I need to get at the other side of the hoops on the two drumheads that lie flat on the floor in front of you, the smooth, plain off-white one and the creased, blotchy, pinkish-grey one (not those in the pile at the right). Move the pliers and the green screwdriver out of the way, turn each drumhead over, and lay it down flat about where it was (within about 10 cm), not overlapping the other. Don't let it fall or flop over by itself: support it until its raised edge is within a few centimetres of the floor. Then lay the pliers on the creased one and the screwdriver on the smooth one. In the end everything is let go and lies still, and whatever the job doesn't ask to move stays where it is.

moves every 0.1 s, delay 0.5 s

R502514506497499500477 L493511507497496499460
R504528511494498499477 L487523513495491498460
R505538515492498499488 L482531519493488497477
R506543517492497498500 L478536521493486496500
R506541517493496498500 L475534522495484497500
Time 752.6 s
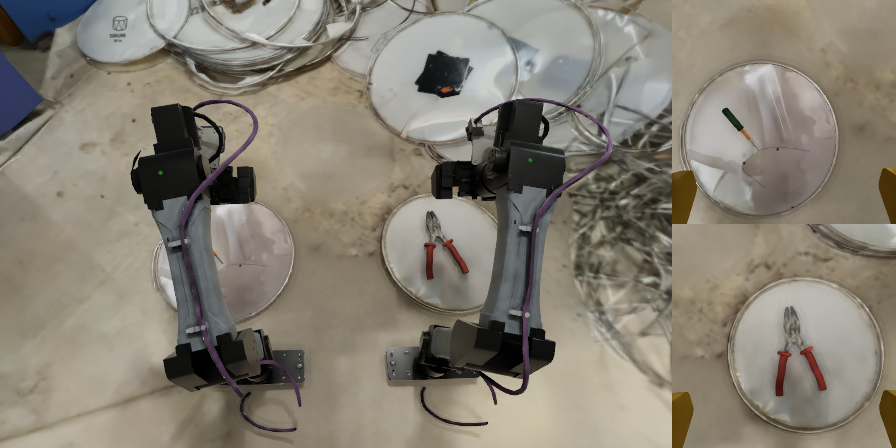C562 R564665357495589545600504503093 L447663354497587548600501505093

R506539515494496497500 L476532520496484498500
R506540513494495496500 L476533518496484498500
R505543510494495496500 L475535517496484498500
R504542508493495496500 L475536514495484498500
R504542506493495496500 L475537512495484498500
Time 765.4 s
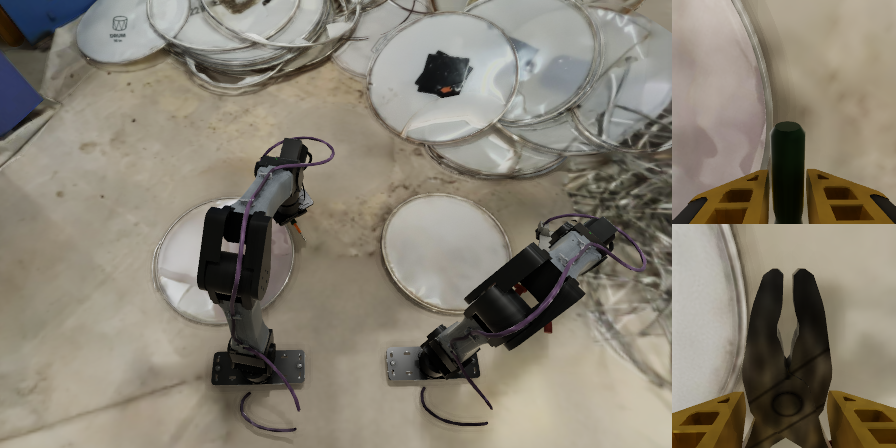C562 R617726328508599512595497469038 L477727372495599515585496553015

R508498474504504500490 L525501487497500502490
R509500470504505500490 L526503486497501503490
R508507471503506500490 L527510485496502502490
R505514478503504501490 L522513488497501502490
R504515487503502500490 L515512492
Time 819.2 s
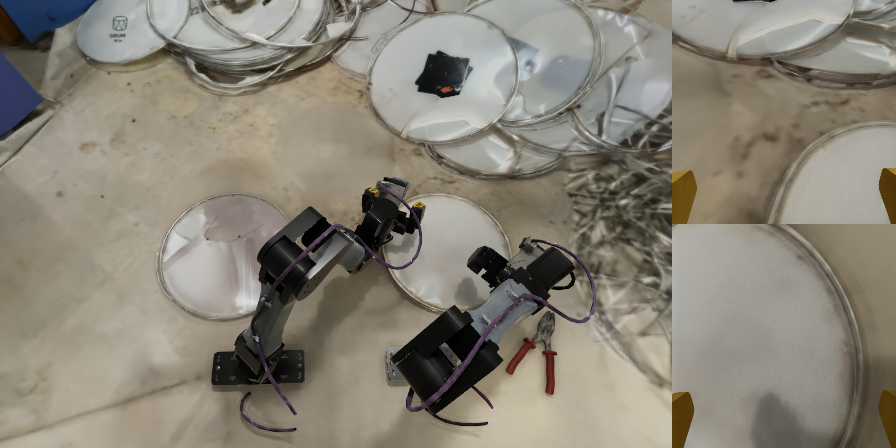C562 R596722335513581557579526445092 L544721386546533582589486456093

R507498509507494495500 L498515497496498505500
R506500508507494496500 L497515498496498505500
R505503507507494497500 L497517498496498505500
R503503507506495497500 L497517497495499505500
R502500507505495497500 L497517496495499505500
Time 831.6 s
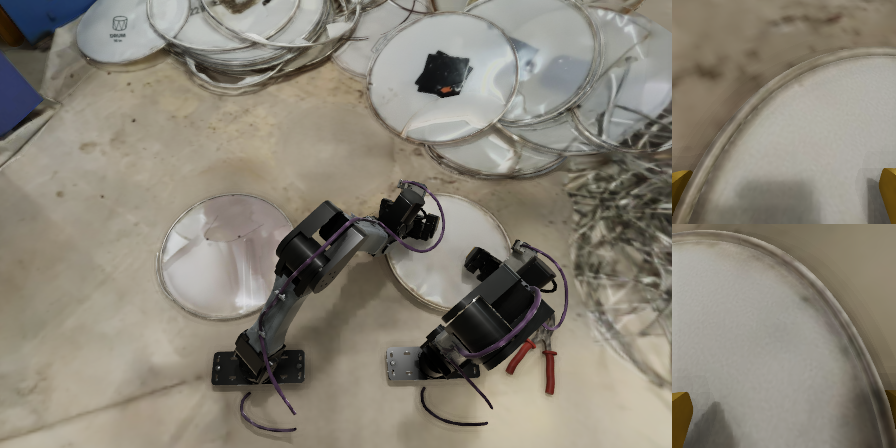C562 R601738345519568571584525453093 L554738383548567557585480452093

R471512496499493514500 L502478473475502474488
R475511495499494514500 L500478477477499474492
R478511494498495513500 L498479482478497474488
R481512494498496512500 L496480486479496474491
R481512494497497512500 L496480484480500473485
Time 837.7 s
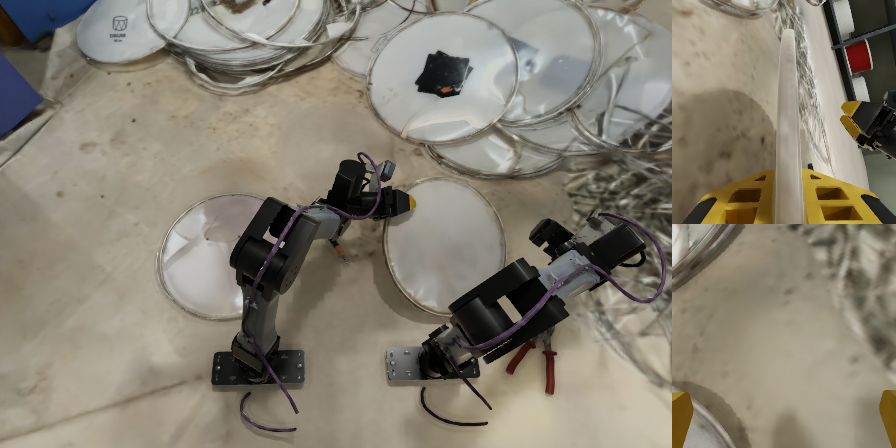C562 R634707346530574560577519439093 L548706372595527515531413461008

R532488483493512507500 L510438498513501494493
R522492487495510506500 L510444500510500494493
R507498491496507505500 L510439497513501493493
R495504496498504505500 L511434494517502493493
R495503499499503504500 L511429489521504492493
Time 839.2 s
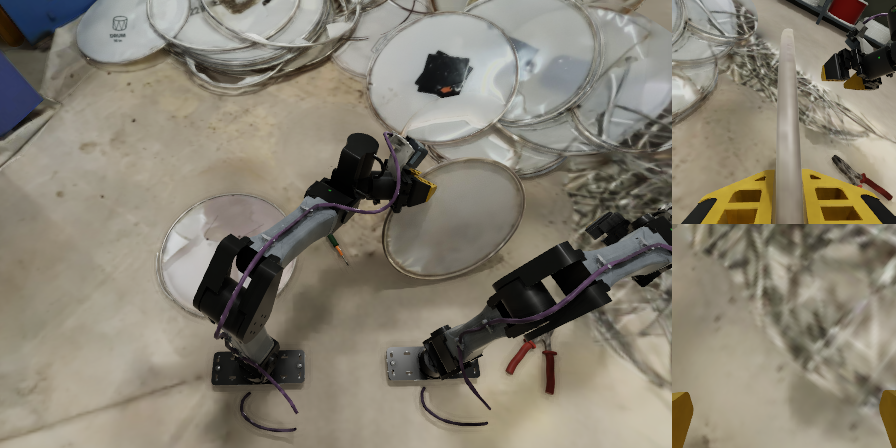C562 R651699339532585543562515423093 L552675363596523514522463410008

R501499503 L504467479524503494493
R500499502 L505470480524504494493
R500499502 L504473481524503494493
R500499502 L504478481524504494493
R500500502 L504481481525504495493
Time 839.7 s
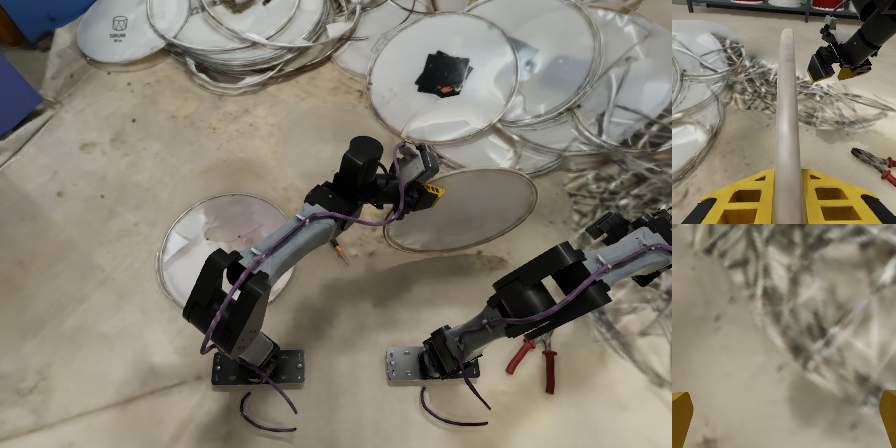C562 R651699339532585543562515423093 L553667356597520513514497401008

R500499502 L505482483525504494493
R500499502 L505482484526504494493
R500499502 L505485485526504494493
R500499502 L506485486527505494493
R500499502 L506488488527505493493
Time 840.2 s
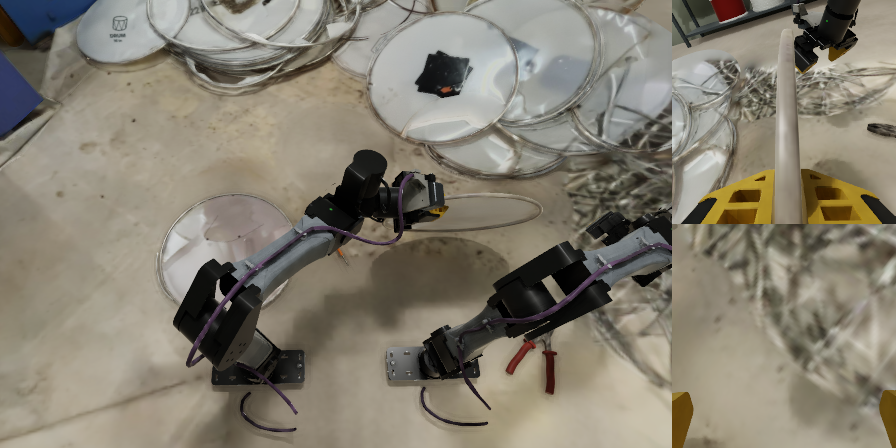C562 R651699340532585543562516423093 L554669348597521510504529405008

R500500502 L507488490527506493493
R500500502 L506493491527506493493
L507496493527507493493
L507501495527508494493
L508504497526508494493
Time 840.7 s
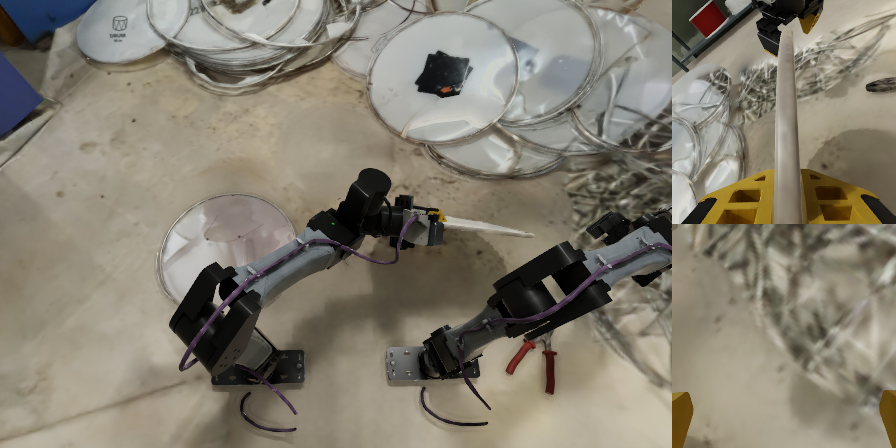C562 R651699340532585543562516423093 L555678342596526507491557418008

L509507499526509495493
L510511500525510496493
L510516500518507493493
L509518499512504490493
L509519499508502487493
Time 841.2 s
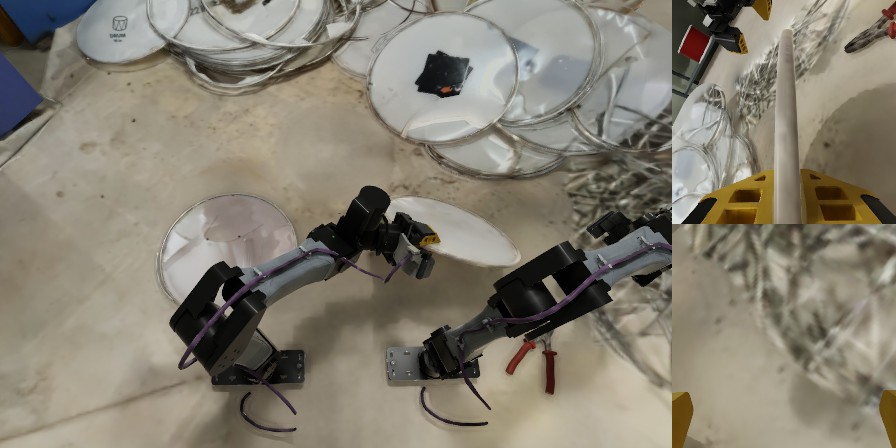C562 R652699340532585543561516422093 L553690337595532504475581446008

L512501501505501486493
L514498503502500486493
L513505502500499487493
L510515502499499488493
L506521502497499489493
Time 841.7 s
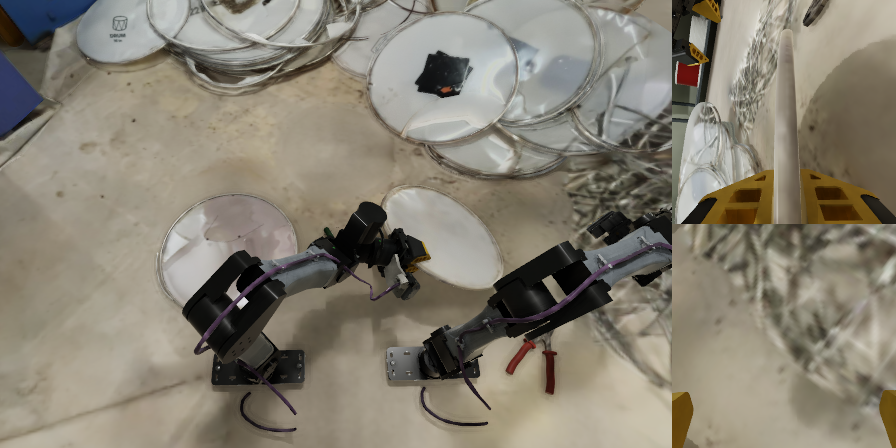C562 R652699340532585543561517422093 L551705335593536502466588468008

L504522503494499491493
L503515502492499493493
L503514501488498496517
L503514500485498498517
L503512500484498499513
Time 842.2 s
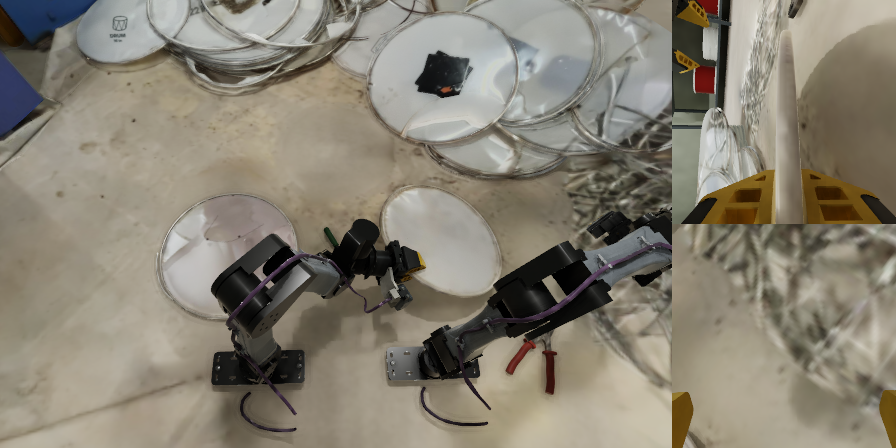C562 R652699340532585543561517422093 L552717335596529504472594481008

L505506502484497498519
L506501503485497498519
L506502503484497499509
L506501503484497499500
L506502503481497501516
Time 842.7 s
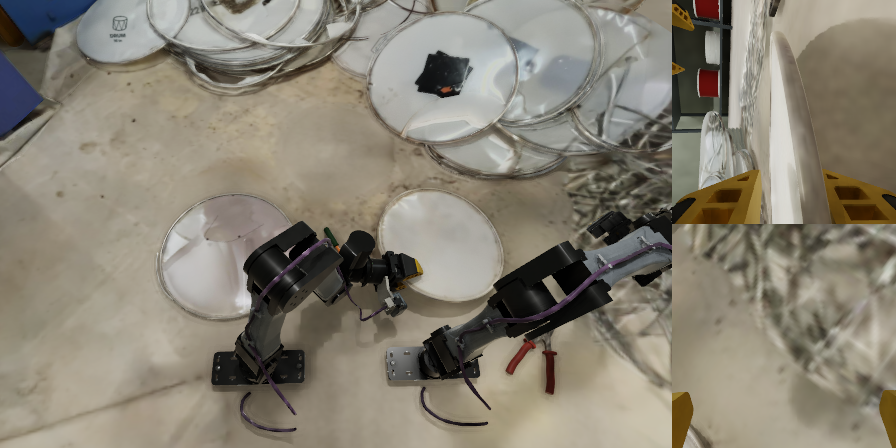C562 R652699340532585543561517422093 L551728334595530503471594481024

L506505503478497504516
L507506504477497506509
L506504503474496508509
L503504500471495512509
L501505499473495511505
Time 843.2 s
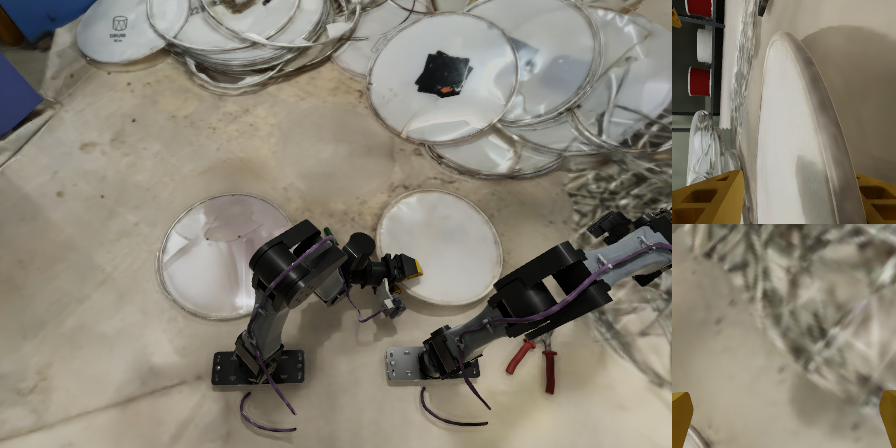C562 R652699340532585543561517422093 L551729334595531503470593479046

L499506498476495509500
L500506498479495506500
L500504499480495504500
L501504499481495504500
L501504499481494504500
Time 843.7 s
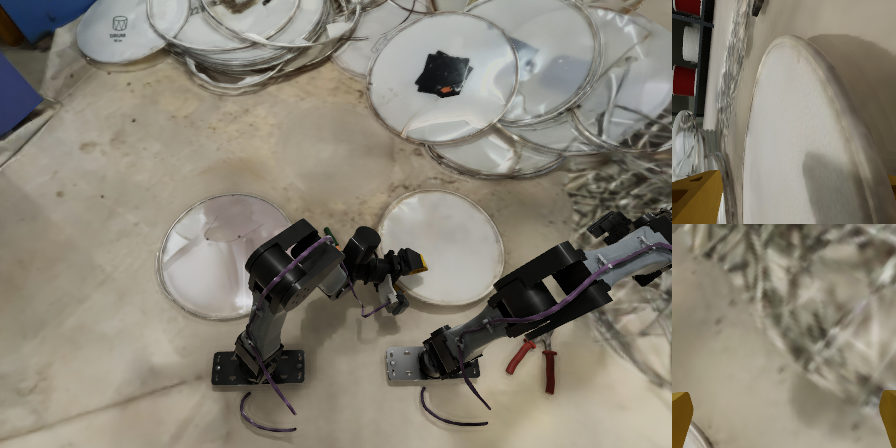C562 R652699340532585543561517422093 L552730335593536499465589471065

L501504499481494504500
L501504499481494504500
L501504499481494504500
L501504499481494504500
L501504499481494504500
L501504499482495504500
L500503498484495503500
L500503498487496502500
L499503497488497502500
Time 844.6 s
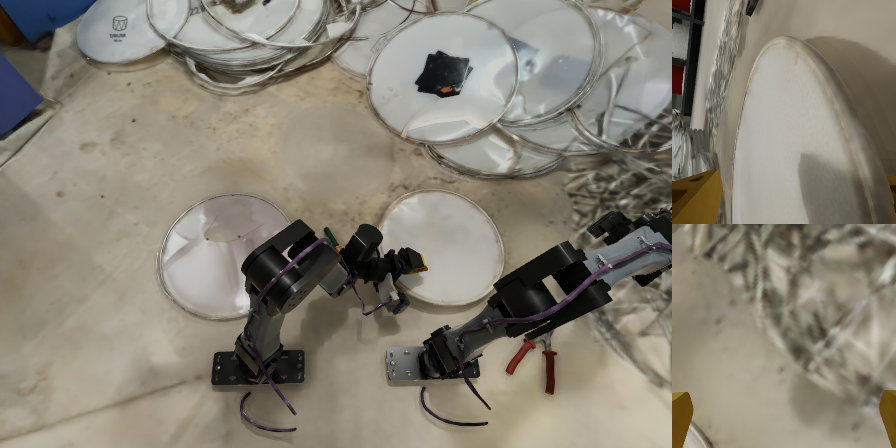C562 R652699340532585543561517422093 L552730335592539498462587468066

L499503497489497502500
R495505487498498500477 L498504496485497505500
R491510473496495499477 L497506494481497508500
R486515462494493499488 L496508493478496511500
R485512466494493499500 L495507493480496510500
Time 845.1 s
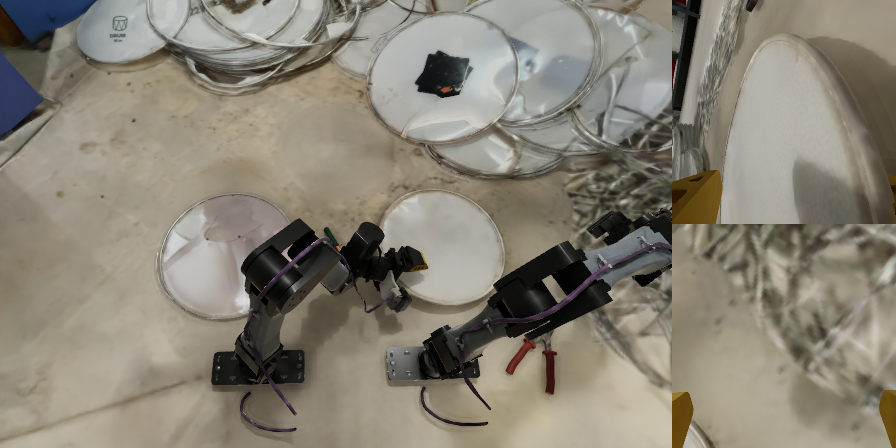C562 R652699340532585543561517422093 L552730335592540498462584462066

R482505470495491497500 L494508491479496510500
R478503471496488497500 L493509490479496511500
R473508464495488498500 L492510489477496513500
R478506472497490498500 L493509490480496511500
R474507476498488499500 L490508487481496509500
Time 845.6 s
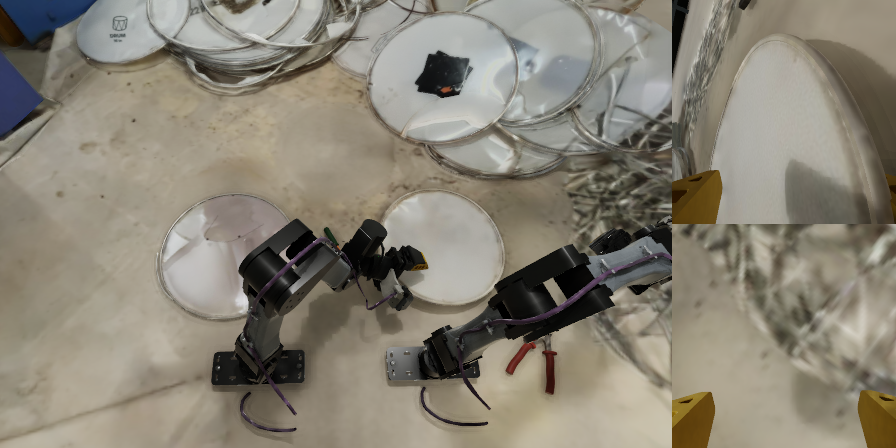C562 R651704332530587539561514422070 L552731335589545495457579456066

R471508477498487499500 L487507484483496508500
R466511471498486499500 L485507482484496508500
R472508478499489499500 L487506484486496506500
R470508482499487499500 L487505484488496505500
R467510483500486500500 L487504483490496503500
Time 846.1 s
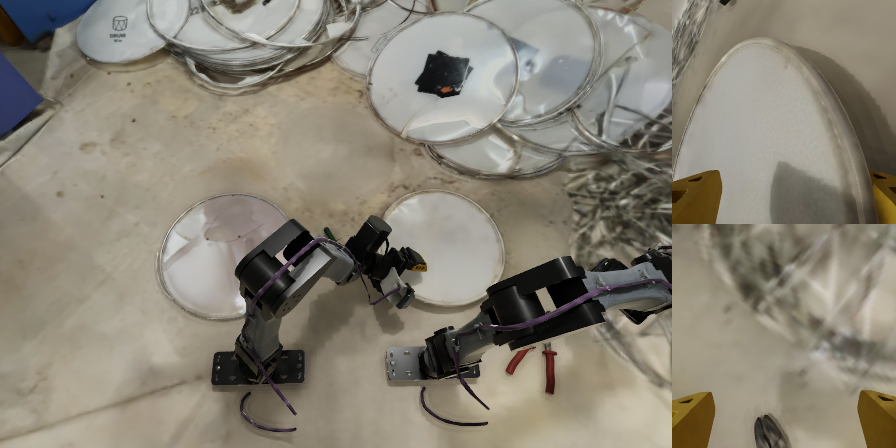C562 R646708318528590534568506427070 L551733333584553488450568446066

R461513478500486500500 L486504482491496503500
R468509484501488500500 L489503486492495502500
R465510487501487500500 L491500488492495502500
R462511489501486499500 L491498488493495502500
R462512488502487499500 L492496489493495501500
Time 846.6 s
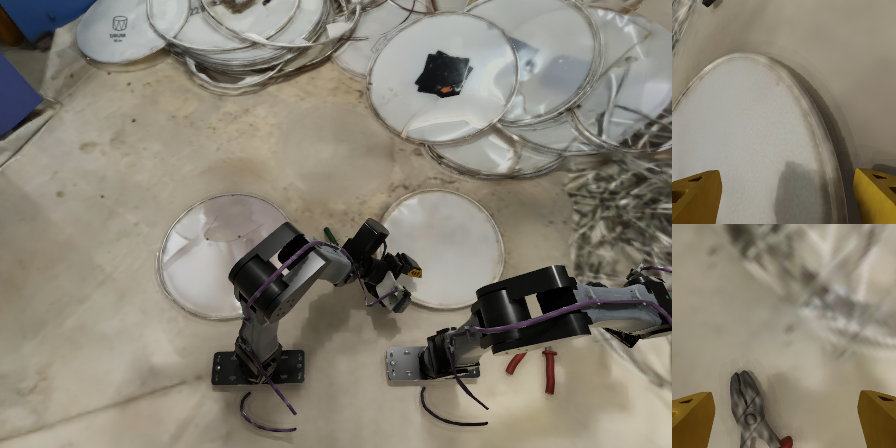C562 R640712307525591532574503433070 L547734329581556485447561442066

R464511490502487499500 L493489489494495501500
R465511493503487499500 L494482490495495500500
R467510498503488500500 L498473493496496499500
R471507501504490500500 L501470496496496499500
R479503506504492500500 L502464498495496500500
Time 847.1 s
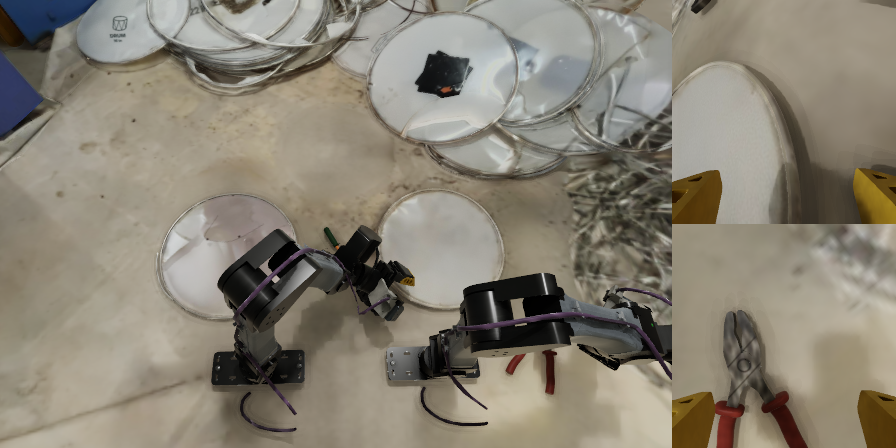C562 R628718296521593530581500441070 L542734323580557483446558439066

R483501507505494500500 L505457500495496500500
R486501508505495500500 L508460503496496499500
R486501508505497501500 L508459503496496499527
R486501508505497501500 L505464500495496501527
R487501508505498501500 L505463500495496500514
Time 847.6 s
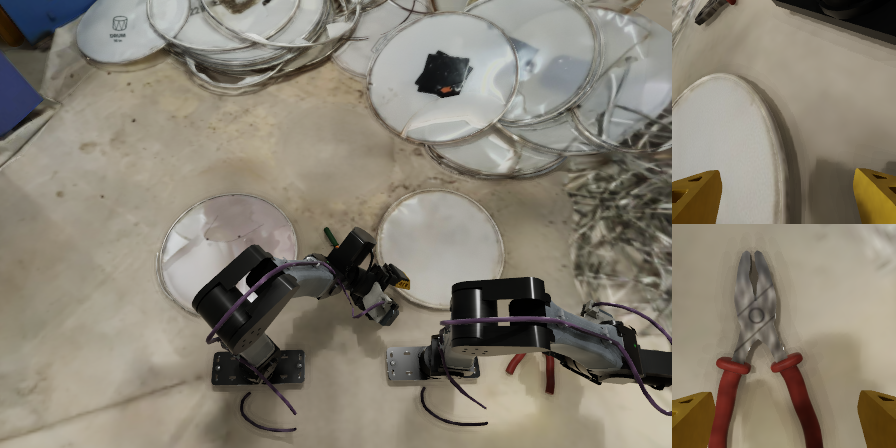C562 R621722291520593531586499449070 L538727319580558482445557438066

R487500508505498501500 L506465501496496499500
R487501508505498501500 L506470502496496499500
R487501508505498501500 L506474502496496499500
R487501508505498501500 L507475502496496499500
R487500508505498502500 L507475503497496498500
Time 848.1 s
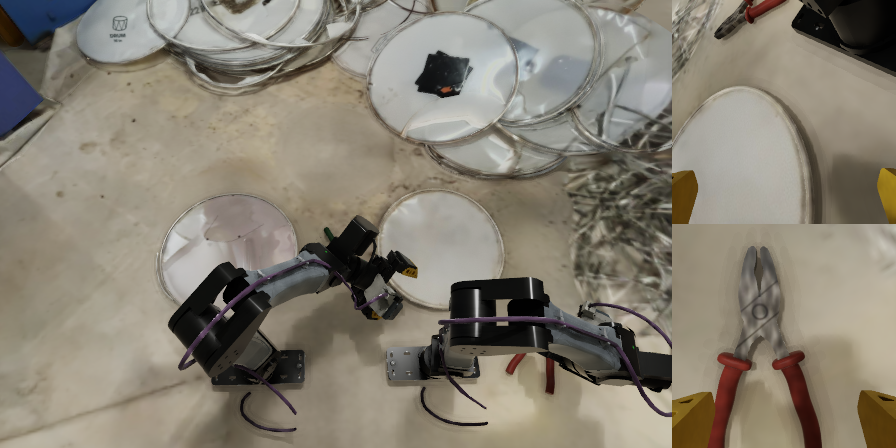C562 R621722291520593531587498451070 L539715320580558482445557438092

R487500508505498502500 L508475503498496497500
R489500507504499501500 L508476503498496497500
R490500506503499501500 L508475504498496497500
R491500505503499501500 L509475504498496497500
R492500505503499501500 L509477504499496496500
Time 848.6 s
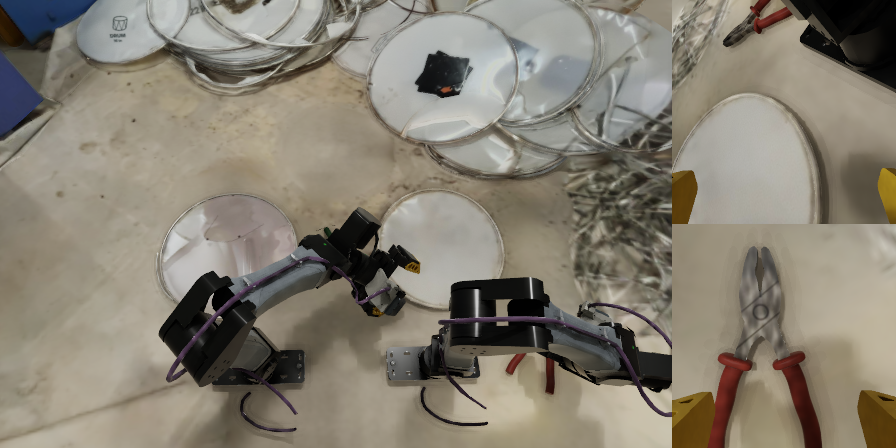C562 R621722291519593532588498452070 L538709319579559481444555438092

R492500505503499501500 L508481504499496496500
R492500505503499501500 L508483504499496496500
R492500505503499501500 L509484504499496496500
R492500505503499501500 L509484504499496496500
R492500505503499501500 L509484504499496496500
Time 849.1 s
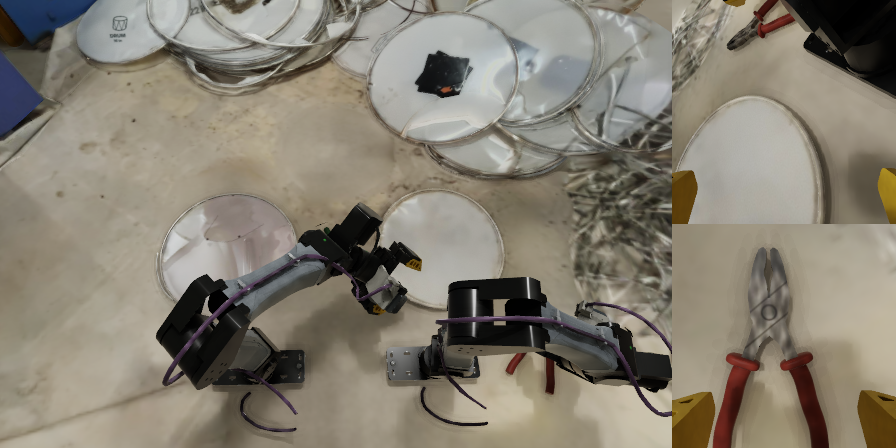C562 R620722292519593533588499452070 L538705319578559481444554437092

R493500504 L509484504499496496500
R495500503 L509484504499496496500
R497501502 L509484504499496496500
L509485505499496496500
L507488506499496497500
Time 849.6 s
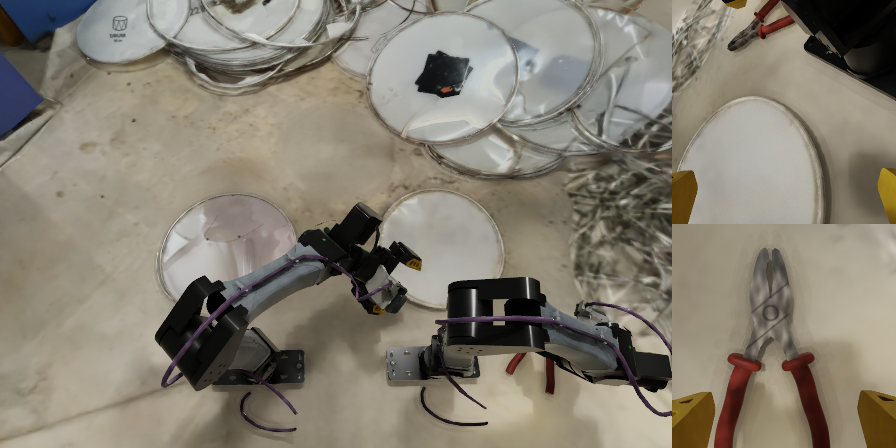C562 R619722292519592533588499453070 L538704319578559481444554437092

L506492505500497497500
L505494504500498498500
L505495504501498498500
L505495504501498498500
L504495504501498498500
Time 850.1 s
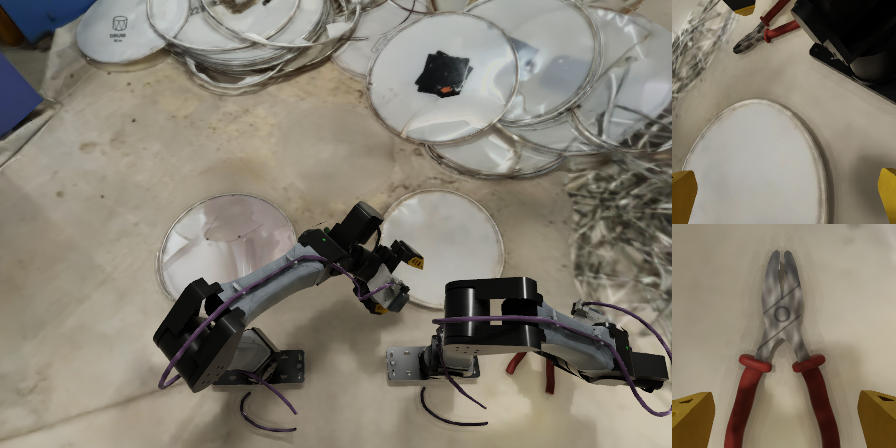C562 R618722293518592535588501453070 L539702319579558481445554436092

L504495505501498497500
L504495504501499497500
L504495504501499497500
L504495504501499497500
L504495504501499497500
